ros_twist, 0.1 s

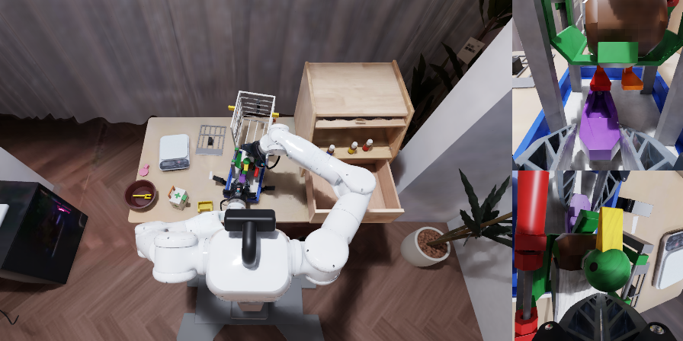R 503 18 182, 25 43 -86, -6 90 43, 0. L 435 46 50, 92 -9 -37, -10 -99 -1, 33. Camera -173 -10 1274, 48 -1 -88, 1 -100 1

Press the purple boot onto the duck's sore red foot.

right_twist: {linear: {x: 0.011, y: 0.018, z: -0.044}, angular: {x: 0.00, y: 0.00, z: 0.00}}
right_gripper: {position: 0.000}
left_twist: {linear: {x: 0.075, y: 0.004, z: -0.001}, angular: {x: 0.00, y: 0.00, z: 0.00}}
left_gripper: {position: 0.000}
